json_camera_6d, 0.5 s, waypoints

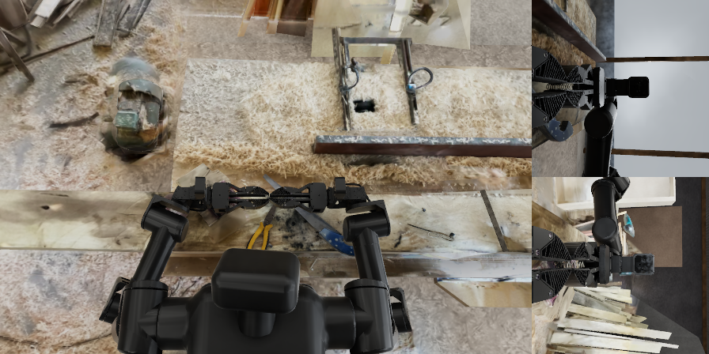R 22 62 1180, -100 0 -2, 0 -94 34, 7. L -2 62 1177, 100 0 2, 0 94 -34, 10. Camera 1263, 2 -33 -94
{"right": {"position": [0.022, 0.062, 1.180], "rotation": [0.016, -0.335, -0.942, -0.001, -0.942, 0.335], "gripper": 0.007}, "left": {"position": [-0.002, 0.062, 1.177], "rotation": [0.018, -0.336, -0.942, 0.002, 0.942, -0.336], "gripper": 0.010}}

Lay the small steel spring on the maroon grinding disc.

{"right": {"position": [0.022, 0.062, 1.180], "rotation": [0.016, -0.335, -0.942, -0.003, -0.942, 0.335], "gripper": 0.022}, "left": {"position": [-0.003, 0.061, 1.178], "rotation": [0.021, -0.336, -0.942, 0.003, 0.942, -0.336], "gripper": 0.000}}
